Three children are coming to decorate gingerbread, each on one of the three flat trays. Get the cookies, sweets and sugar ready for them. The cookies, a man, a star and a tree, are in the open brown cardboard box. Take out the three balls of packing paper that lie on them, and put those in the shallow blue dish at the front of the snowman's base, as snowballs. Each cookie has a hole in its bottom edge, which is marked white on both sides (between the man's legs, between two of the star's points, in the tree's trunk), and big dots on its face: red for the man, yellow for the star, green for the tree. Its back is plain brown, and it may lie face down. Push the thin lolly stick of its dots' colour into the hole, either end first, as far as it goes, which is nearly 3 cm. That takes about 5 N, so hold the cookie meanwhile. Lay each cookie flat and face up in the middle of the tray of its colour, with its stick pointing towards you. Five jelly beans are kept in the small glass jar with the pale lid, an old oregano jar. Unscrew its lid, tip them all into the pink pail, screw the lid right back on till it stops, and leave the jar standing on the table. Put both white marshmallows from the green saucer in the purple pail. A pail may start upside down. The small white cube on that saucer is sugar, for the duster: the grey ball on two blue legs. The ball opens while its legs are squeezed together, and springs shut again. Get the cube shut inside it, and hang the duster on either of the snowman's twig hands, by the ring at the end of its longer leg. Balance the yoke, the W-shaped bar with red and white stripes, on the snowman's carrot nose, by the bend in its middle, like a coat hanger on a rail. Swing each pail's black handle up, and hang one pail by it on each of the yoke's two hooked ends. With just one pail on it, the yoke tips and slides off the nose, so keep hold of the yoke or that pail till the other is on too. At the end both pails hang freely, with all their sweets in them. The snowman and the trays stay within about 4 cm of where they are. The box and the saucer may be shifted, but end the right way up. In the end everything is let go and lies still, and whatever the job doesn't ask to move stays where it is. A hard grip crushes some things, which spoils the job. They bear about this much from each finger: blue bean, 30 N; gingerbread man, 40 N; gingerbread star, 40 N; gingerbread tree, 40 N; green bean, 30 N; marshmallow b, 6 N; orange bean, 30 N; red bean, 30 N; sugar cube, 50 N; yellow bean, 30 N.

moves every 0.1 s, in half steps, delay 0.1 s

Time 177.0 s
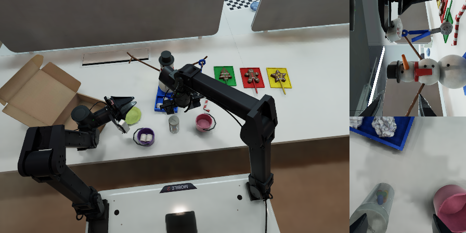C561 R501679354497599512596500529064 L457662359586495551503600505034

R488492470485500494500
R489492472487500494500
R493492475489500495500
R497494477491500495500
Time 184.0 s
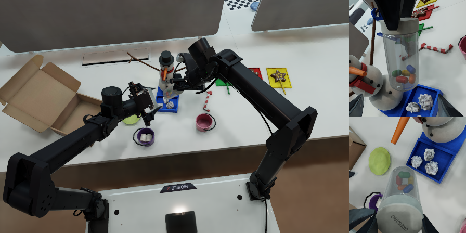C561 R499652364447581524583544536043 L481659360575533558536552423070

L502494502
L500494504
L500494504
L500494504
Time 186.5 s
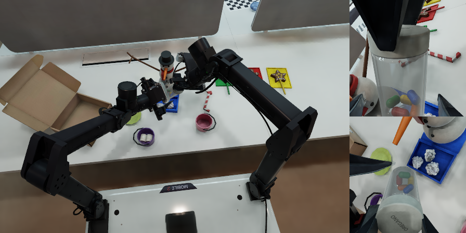C561 R499652364446581525582544536043 L491663368574533558538551423070

L509506505
L509504507
L508504503
L504502500
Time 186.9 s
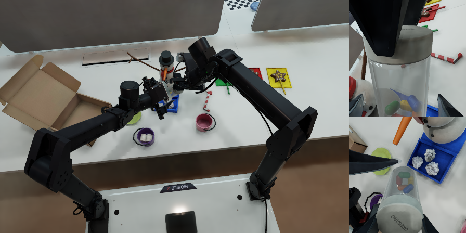C561 R499652364446581525582544536043 L492663369574533558538551423070

L502502500498500500460
L502504500498502500460
L502504498498502500460
L500506498500500500460
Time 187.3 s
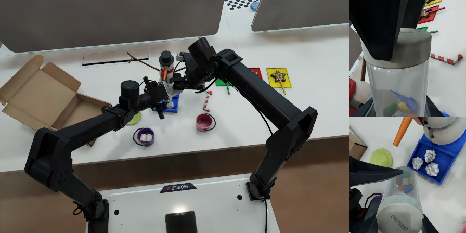C561 R499652364446581525582544536043 L493663369575533558538551423044

L500504500500500500460
L500504500500500500460
L500504498
hold
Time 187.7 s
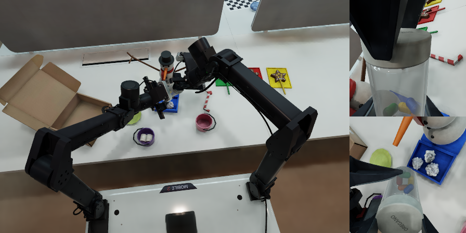C561 R499652364446581525582544536043 L493663369575532558538551423044

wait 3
R500500500526462487490
R500500500552424474490
R500500500569400466490
R498502498573394465490
R498502500573394465490 L498504500
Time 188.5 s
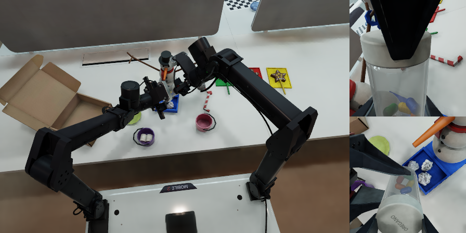C561 R500652364447581525554510584043 L493663369575532558538551423044

R498502500573396465490 L498504502
R496502500573396465490
R496502500573396465490
R496502498573394465490 L502496500
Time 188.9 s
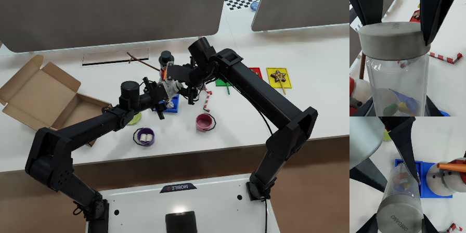C561 R500652364447581525490464593043 L492665369574534559539550422044

R494500497573394465490 L506492499
R495502495547432478490 L506492497
R495504495521468491490 L506492499
R496504498504490499490 L506492499
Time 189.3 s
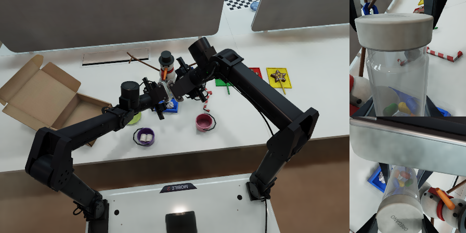C561 R500651363446580526447444564043 L492665369574534558539550422044

R502506498 L504490499
R508500497 L504490499
R515494494 L504490499
R519490492 L502490500
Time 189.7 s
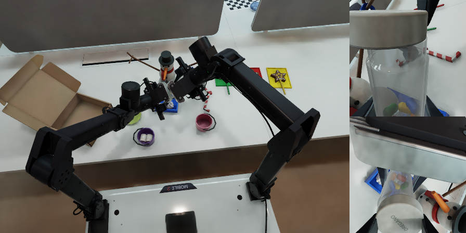C561 R500649363444579525446443561043 L493665369575533557537550422044

R521490495 L496494503
R514498498 L496498503
R510506499 L496498503
R506510499 L496498503
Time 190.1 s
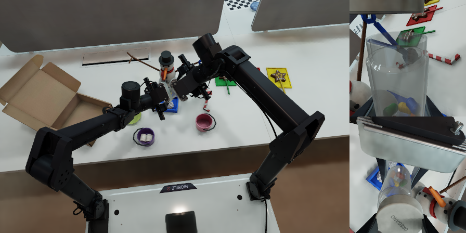C561 R501646362444579525446442561043 L493664369575533557537550422044

R506510501 L498498504
R506510501
R506510501
R506508501
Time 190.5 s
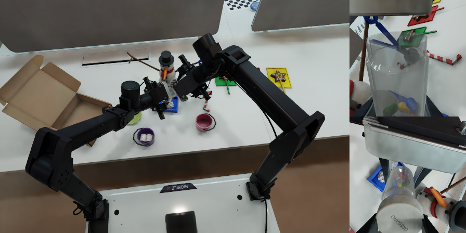C561 R502646362444579525446443562043 L493664369575533558538550422044

R504508502
R504506502
R504506502
R502506502
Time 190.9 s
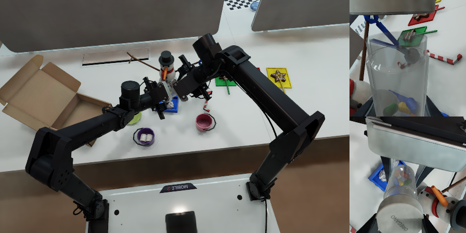C561 R502647362445580525446443562043 L493664369575533558538551423044

hold
hold
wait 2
L505508493501500504490
L510516485503500508490
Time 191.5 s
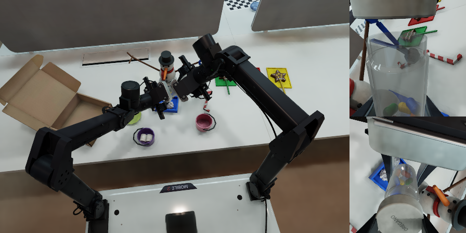C561 R502647362446580525445444562043 L493664369574533558538551423044

L522532470510500519490
L529544461515500526490
L533546458517498528490
L533542462519498529490
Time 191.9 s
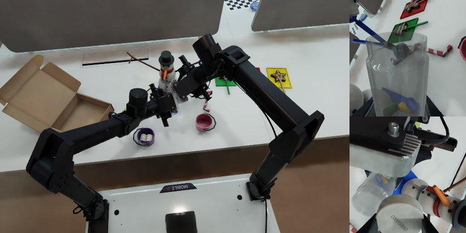C561 R502647362446580525445444562043 L498671363570539560530560426044

L531542474523498529490
L530546482522498531490
L528552499522496533490
L529554512522496535490
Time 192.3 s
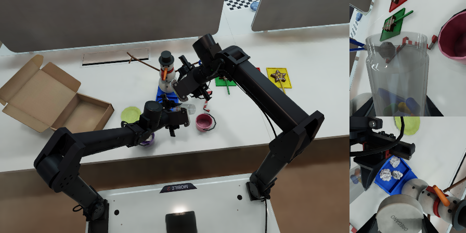C561 R502647362446580525445444562043 L505680357561545566514575435044

L527548524524496535490
L527540528524498535490
L521526523524498535490
L518516516524498535490
